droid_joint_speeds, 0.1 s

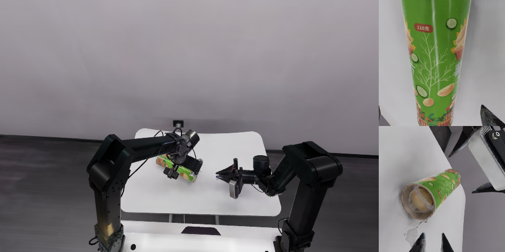R joints 15 110 22 55 -60 -96, 266 -85 108, 19 94 -28, 48 16 86, 15. L joints -39 106 71 -42 -15 76, 319 94 114, 27 4 -96, -88 42 -23, 88. Camera -113 57 886, 64 -1 -77, 1 -100 2

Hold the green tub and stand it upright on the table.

[0.03, 0.12, 0.05, -0.02, -0.08, -0.14, 0.84, -0.04, 0.11, 0.06, -0.02, -0.01, 0.08, 0.00]
